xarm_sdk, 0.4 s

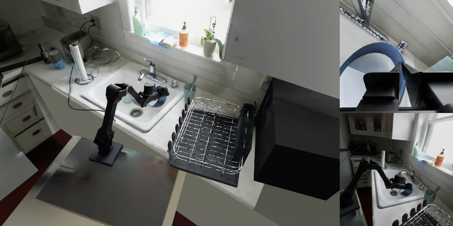R 519 -169 61, 91 -27 -32, -5 -83 56, 1. Camera -546 -543 1000, 67 20 -71, 29 -96 0
arm.set_servo_cartesian([518.8, -168.9, 60.5, 120.0, -50.1, 49.3])
arm.set_gripper_position(12)

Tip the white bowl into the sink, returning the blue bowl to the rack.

arm.set_servo_cartesian([515.8, -127.6, -11.1, 117.3, -38.5, 58.7])
arm.set_gripper_position(0)
